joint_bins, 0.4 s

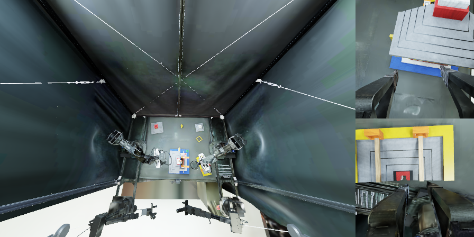R joints 29 -9 33 5 76 9, -136 -271 116, 1 -22 -98, 95 32 -6, 24. L joints -32 -19 25 35 55 -58, -105 116 247, 13 -66 -74, -98 -20 1, 60. Camera -180 15 1234, 43 -1 -90, 1 -100 1

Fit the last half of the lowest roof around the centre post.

129 127 129 127 128 128 92 128 128 128 128 128 128 237
